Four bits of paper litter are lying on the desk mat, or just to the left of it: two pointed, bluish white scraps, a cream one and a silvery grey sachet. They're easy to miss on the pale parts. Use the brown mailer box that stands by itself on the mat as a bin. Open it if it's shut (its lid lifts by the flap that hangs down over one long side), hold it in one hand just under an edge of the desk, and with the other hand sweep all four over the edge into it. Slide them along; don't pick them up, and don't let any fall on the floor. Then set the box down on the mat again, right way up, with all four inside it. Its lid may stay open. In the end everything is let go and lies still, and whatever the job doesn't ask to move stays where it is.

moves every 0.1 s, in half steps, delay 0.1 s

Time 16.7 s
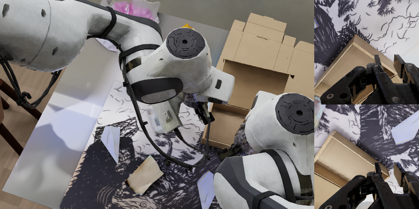C564 R545708318494599515410501456026e564575215 L529720352516599504456503590028e423596315

R484514411496466500500 L507512506479460518500
R491508449498480501500 L512504503481462521500e507562551
R497502484e522508484 L516502502481462521500
R500500504e511502504 L515508509480460519505
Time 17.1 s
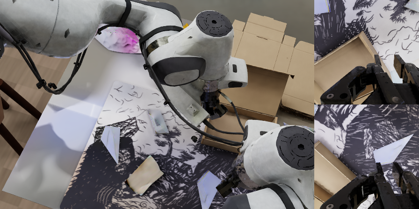C564 R543710304491599511420500441022e570577205 L530721352502600491431508572028e424607325

L514510507480460519505e509594555
L517508504480462519505
L518510505480462519500
L518510505480460519500e516644541
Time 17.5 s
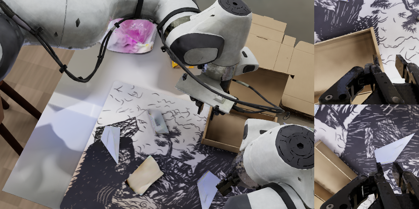C564 R543710305492599511420500441022e571577206 L533723352493597475412506547033e427626334

L519510505481460521500
L511508506490476513500
L503506507499490507500
L503492503
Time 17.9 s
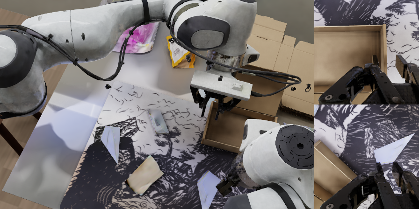C564 R542710305491599511420500440022e571577206 L535725352490592462404501528034e429653340

L500492504e502480499
L498508505e498482501
L500510504e498484501
hold
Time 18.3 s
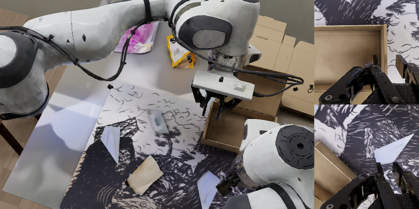C564 R542710305491599511420500440022e571577206 L536725352490593464404500527034e429653340

L499496503
hold
Le500488500
Le500480500
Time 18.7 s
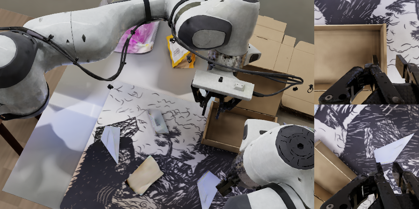C564 R542710305491599511420500440022e571577205 L535725352490593464404500527034e429654340

Le500478500
Le500480500
Le500480500
Le500480500
Le500480500
Le500480500
L498518494
L496536486
